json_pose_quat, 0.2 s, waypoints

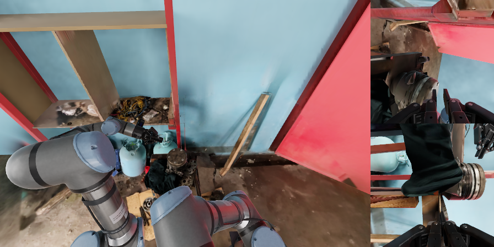R 286 -26 1, 100 -5 0, 0 0 100, 3. L 525 111 185, -9 -90 -42, 17 -43 89, 16. Camera -63 -44 917, 70 0 -71, -2 -100 -2
{"right": {"position": [0.286, -0.026, 0.001], "rotation": [0.513, 0.513, 0.486, 0.488], "gripper": 0.003}, "left": {"position": [0.525, 0.111, 0.185], "rotation": [0.531, 0.842, 0.047, -0.084], "gripper": 0.016}}

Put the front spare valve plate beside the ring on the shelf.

{"right": {"position": [0.253, -0.028, 0.021], "rotation": [0.497, 0.528, 0.494, 0.480], "gripper": 0.000}, "left": {"position": [0.523, 0.114, 0.187], "rotation": [0.531, 0.841, 0.052, -0.084]}}
